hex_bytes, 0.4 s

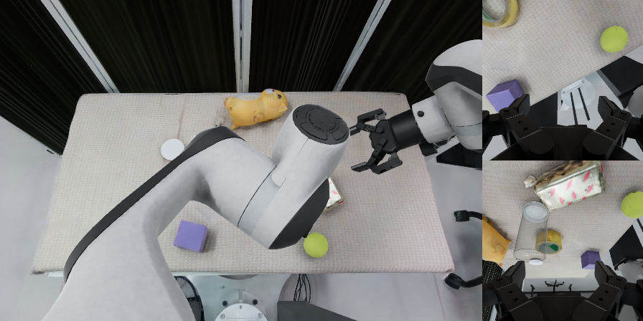R 273 623 285, -69 73 -7, 7 -2 -100, 85. L 73 608 114, -7 98 -16, 83 -3 -55, 85. Camera 848, 1 92 38, 100 -1 0

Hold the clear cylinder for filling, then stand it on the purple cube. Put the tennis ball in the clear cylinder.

8BC7098617F56847E80039129BC9217B67C9635003
